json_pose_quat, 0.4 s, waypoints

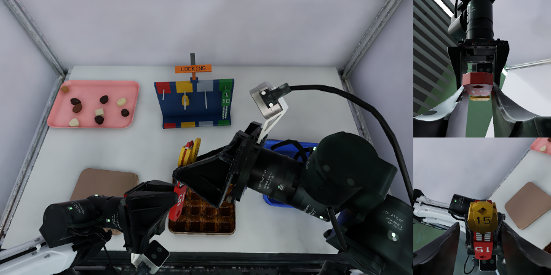R 170 1 406, 44 89 -6, 63 -36 -69, 45. L 132 26 356, -15 -92 35, 63 -36 -69, 26. Camera 27 -23 737, 49 1 -87, 1 -100 0
{"right": {"position": [0.170, 0.001, 0.406], "rotation": [0.551, -0.718, -0.127, -0.407], "gripper": 0.045}, "left": {"position": [0.132, 0.026, 0.356], "rotation": [0.236, 0.249, 0.512, -0.787], "gripper": 0.026}}

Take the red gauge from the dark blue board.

{"right": {"position": [0.160, -0.025, 0.401], "rotation": [0.535, -0.726, -0.123, -0.415]}, "left": {"gripper": 0.000}}
